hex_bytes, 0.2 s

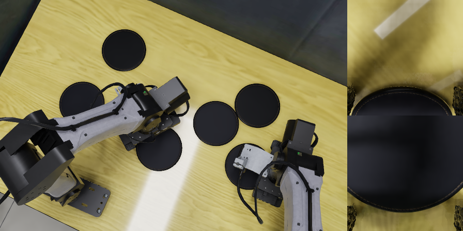R 234 1045 74, 0 100 1, 40 -1 92, 94. L -60 1045 186, 1 100 0, 87 0 49, 94. Camera 1059, 0 98 21, 100 0 0

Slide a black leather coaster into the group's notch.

80080080080080080000079780980080080175E000
